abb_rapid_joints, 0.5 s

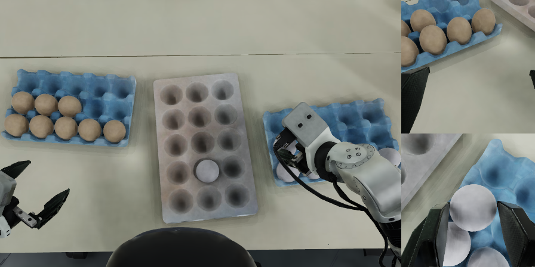R joints -35 -59 6 -25 52 76 20, 290 -157 67, 46 39 -80, 67 -74 3, 38. L joints 20 127 -56 -18 -96 -68 -27, 213 254 101, 73 -48 -47, -54 -84 1, 81. Camera 65 -3 725, 35 0 -94, 1 -100 0
T_ROB_R: MoveAbsJ [-34.6,-59.1,6.2,-25.4,52.4,75.6,19.6], vmax, fine, tool0;
T_ROB_R: g_MoveTo 37.9;
T_ROB_L: MoveAbsJ [20.0,126.7,-56.4,-17.8,-96.2,-68.0,-27.3], vmax, fine, tool0;
T_ROB_L: g_MoveTo 81.2;

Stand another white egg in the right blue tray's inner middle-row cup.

T_ROB_R: MoveAbsJ [-33.5,-57.7,10.2,-22.8,48.5,70.6,19.5], vmax, fine, tool0;
T_ROB_R: g_MoveTo 50.5;
T_ROB_L: g_MoveTo 81.7;
